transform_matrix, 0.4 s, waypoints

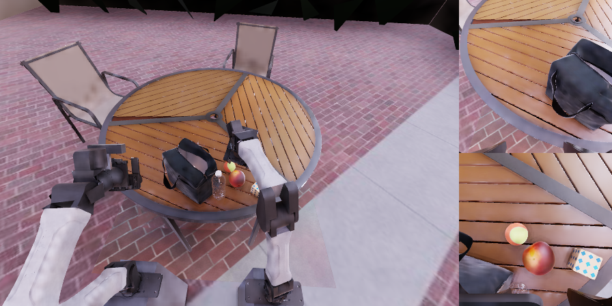R 448 -108 206, 48 -10 -87, -28 -96 -4, 74. L 276 279 307, 76 7 -65, 10 -100 0, 74. Camera -56 -70 883, 65 0 -76, 5 -100 3
right matrix: 0.833 -0.284 0.475 0.448 -0.269 -0.958 -0.101 -0.108 0.484 -0.044 -0.874 0.206; gripper: 0.074
left matrix: 0.649 0.095 0.755 0.276 0.063 -0.995 0.072 0.279 0.759 0.001 -0.652 0.307; gripper: 0.074

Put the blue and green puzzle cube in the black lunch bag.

right matrix: 0.666 -0.655 0.358 0.411 -0.569 -0.756 -0.325 -0.208 0.483 0.013 -0.875 0.104
left matrix: 0.647 0.096 0.756 0.276 0.063 -0.995 0.072 0.279 0.760 0.001 -0.650 0.307
